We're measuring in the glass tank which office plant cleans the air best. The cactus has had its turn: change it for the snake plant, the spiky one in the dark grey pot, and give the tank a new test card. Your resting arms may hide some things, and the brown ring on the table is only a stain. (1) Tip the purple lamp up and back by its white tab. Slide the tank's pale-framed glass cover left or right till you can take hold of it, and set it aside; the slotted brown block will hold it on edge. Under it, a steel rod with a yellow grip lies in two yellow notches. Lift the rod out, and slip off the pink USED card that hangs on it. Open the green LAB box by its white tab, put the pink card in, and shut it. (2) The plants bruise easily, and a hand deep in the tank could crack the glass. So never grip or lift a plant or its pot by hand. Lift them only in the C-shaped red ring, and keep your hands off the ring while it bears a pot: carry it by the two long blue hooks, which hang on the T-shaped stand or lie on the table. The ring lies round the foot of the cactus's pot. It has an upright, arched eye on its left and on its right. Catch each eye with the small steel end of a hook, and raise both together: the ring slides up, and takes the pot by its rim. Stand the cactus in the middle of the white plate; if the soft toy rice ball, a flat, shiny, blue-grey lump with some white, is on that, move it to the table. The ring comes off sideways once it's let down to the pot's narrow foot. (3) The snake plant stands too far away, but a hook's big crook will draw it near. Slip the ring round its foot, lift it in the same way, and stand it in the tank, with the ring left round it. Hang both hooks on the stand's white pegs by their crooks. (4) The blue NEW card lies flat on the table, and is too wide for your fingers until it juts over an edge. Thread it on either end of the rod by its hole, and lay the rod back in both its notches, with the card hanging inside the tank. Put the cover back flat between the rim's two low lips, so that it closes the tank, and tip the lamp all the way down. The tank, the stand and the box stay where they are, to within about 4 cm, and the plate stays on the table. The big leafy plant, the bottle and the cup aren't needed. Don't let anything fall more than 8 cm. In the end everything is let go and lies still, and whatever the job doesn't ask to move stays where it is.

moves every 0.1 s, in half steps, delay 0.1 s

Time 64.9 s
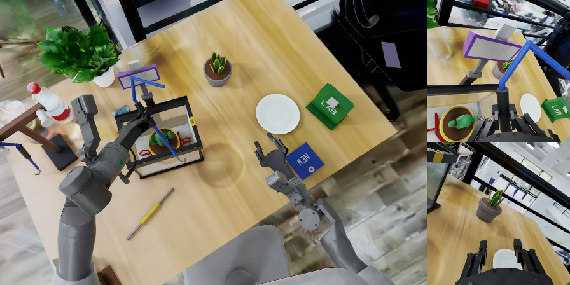C572 R537718328452500588573445540040e609691205 L460674328526550582580441510015e428682208

R489500495 L545504517497508495490
R491498495 L545510517
R489496495502500501500 L554520524497502497490
R486498492 L569524526493504494490
R486500492504500501500 L562526530495498496490
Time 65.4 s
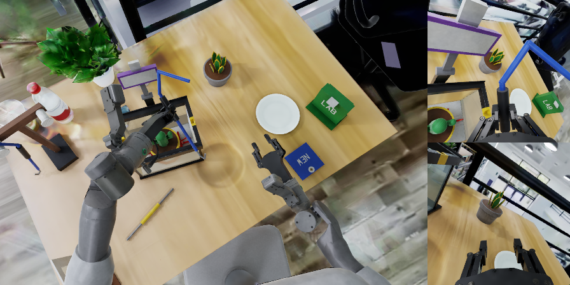C572 R534718327452499588573443538040e608691205 L474678334533552579579439508016e433684217

R486500492 L562530532497496497490
R485500494504500501500 L560534530495496496490
R486498498 L554540528494492498490
R487498501 L552544529496486501490
R489496503 L551544527496488499490
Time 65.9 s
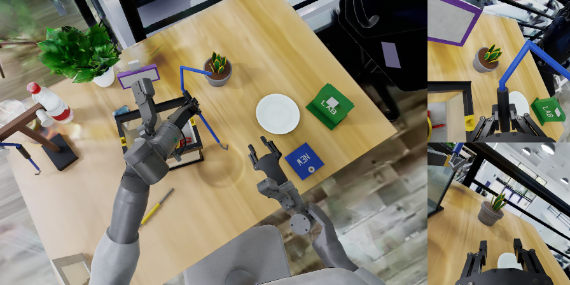C572 R532719326453497588573442537040e606692205 L487687342528554579577438515016e443688225

R489496503 L549544526494488498490
R488496505502500501500 L544546529496484501490
R489496503 L545542525496486501490
R493498502 L529528515496492499490
R493498502 L521520512498492499490
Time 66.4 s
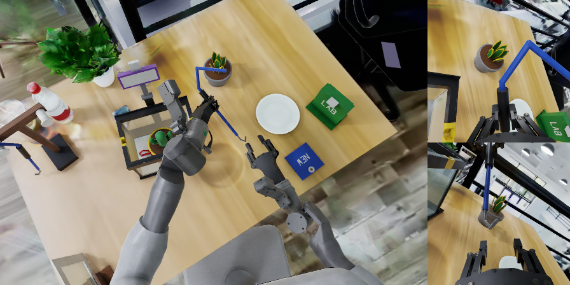C572 R530719327453496588572441536040e605693206 L497697348518557580575439527016e454690229

R493496502 L518522516498490501490
R492496500502498501500 L526522512498494499490
R494498500 L518516511498494499490
R494498500 L514514508
R496496501 L512510508500496500490e499494510
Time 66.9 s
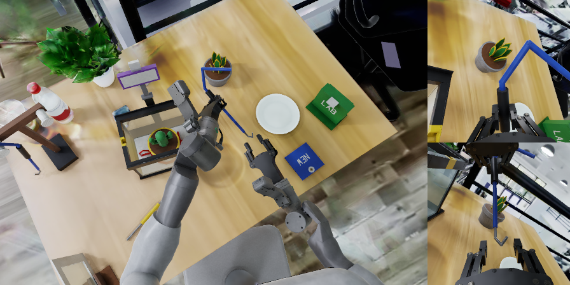C572 R529719327453496588572441536040e604693207 L501703352512559580573440533016e459690232

R496496501 L510508507e495494511
R496496501 L509508505499498502490
R494496498 L507508504
R494496498 L509508507498496499490
R494496498 L507504506
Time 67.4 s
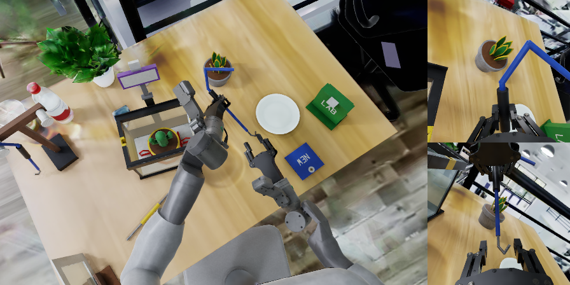C572 R529719328452496588572441536040e604693207 L503705353510559580572441536016e460690234

R496496499 L506500502e492494506
R496496499 Le486494504
R498496499
R498496499
hold
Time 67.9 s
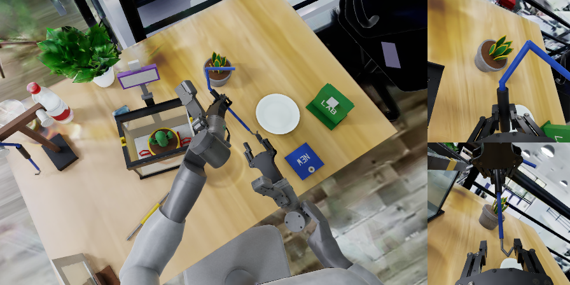C572 R529719327452495588572441536040e604693208 L504705354509560580572440536016e460689235

hold
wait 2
R490500522
R483500539500502500500
R485498544
R489502530
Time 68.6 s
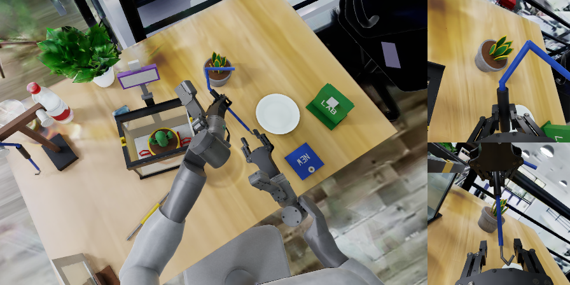C572 R526718332453495588573441536040e601694211 L504705354509560580572440537016e459689235

R491502523
R492504521
R493502519
R496502515
R494502513
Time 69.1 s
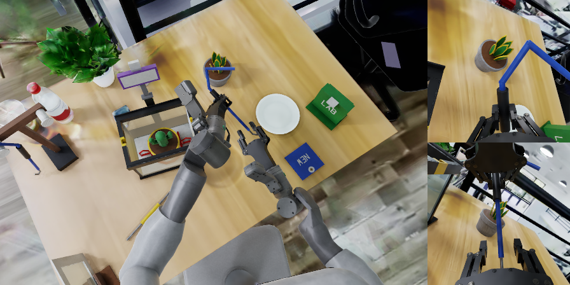C572 R524718337453495588573441535040e598696215 L504705354509560580572440537016e459689235

R494504513
R494504513e505500520
R496504513e507500521
R500502508
R503502505
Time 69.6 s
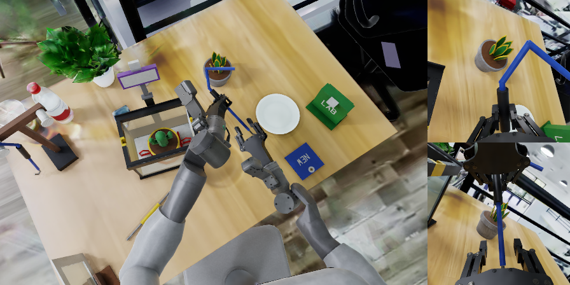C572 R522718340453495588573441536040e598696219 L504705354509560580572440537016e459689235

R503504503
R503504503
R504504501
R504502501
R504502501
R504502501
R504502501
R504502501
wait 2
R502502501501502498460
R500502500501502498460
R498500499500500500473
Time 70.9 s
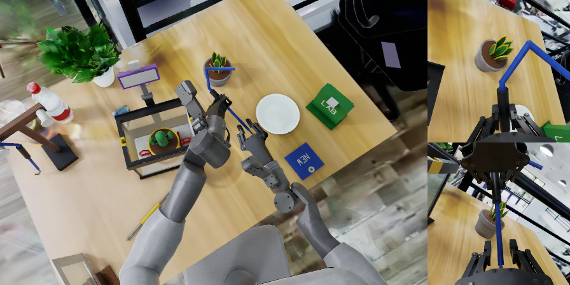C572 R523718341454495588572441535018e598696219 L504705354509560580571440537016e459689235

R499500498500498500493
R498500499500498500494
R498500499500500500494
R498500499500500500494
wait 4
L498500499500500500526
L498500499500500500526
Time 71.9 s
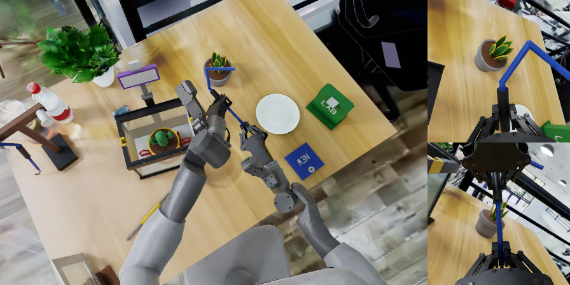C572 R523718341453495588572441535008e598696219 L504705353509560580572440537017e459689235

L500500500500500500521
L502500501500500500505
hold
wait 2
L501482475
L497464451
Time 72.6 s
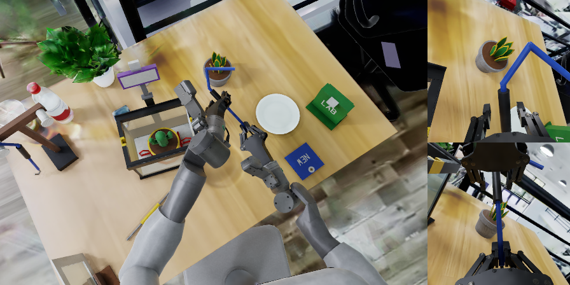C572 R522718341453495588572440535008e598696219 L503705353508560580572441537040e459689234

L496460443502502499500
L487466442512510495500
L482470439519516493500
R475512514490492499494 L476480445519514493500
R451524527480484498494 L484484456517514492500
